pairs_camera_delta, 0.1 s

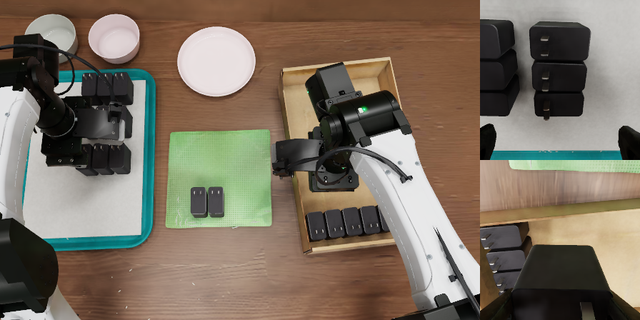R 149 18 719, 0 27 96, -2 -96 27, 56. L -303 -34 774, -2 29 96, 4 95 -29, 82. Camera 877, 1 -28 -96

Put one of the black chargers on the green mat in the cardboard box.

R: position x=+5 y=+12 z=+29 rotation rx=+0.0 ry=-2.0 rz=-5.5 grip=-15 | L: position x=+0 y=+0 z=+0 grip=+1
